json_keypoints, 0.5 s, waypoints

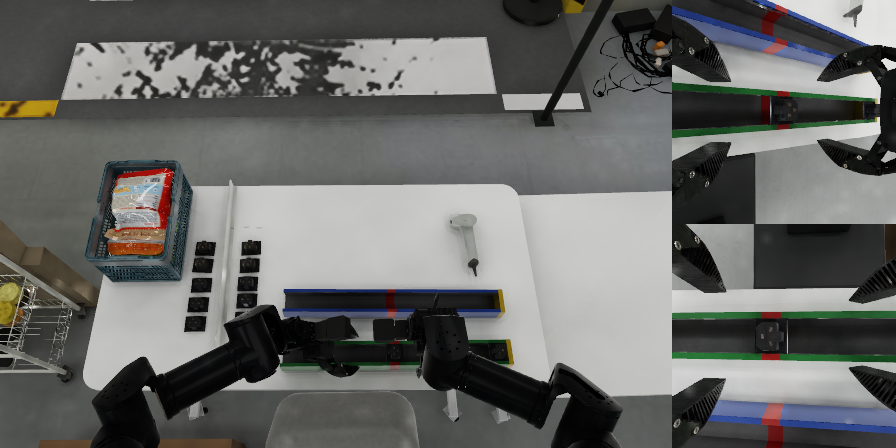R 353 -189 73, 0 0 -100, 100 -2 0, 94. L 356 -35 74, -2 -61 -79, -100 3 0, 71. Camera 70 6 1362, 45 0 -90, -4 -100 -1
{"right": {"points": [353.9, -189.7, 192.7, 296.5, -187.9, 72.9, 410.3, -190.8, 72.4]}, "left": {"points": [358.4, 38.8, 168.8, 310.4, -33.4, 74.1, 401.7, -35.9, 73.8]}}

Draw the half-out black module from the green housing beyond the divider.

{"right": {"points": [351.8, -259.5, 184.5, 294.9, -257.2, 64.6, 408.5, -260.1, 64.4]}, "left": {"points": [358.6, -28.0, 174.3, 310.5, -100.5, 79.6, 402.6, -102.9, 79.5]}}
